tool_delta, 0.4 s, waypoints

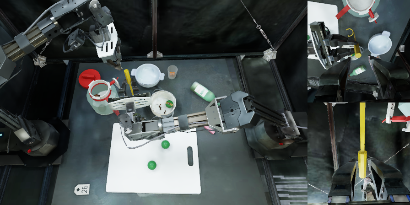R -101 623 397, -11 17 98, -99 6 -12, 16. L -125 538 416, 12 99 -10, -12 12 99, 34. Camera 811, -1 90 44, 100 1 0

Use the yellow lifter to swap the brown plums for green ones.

R495513501499495493484 L500500500500500500501
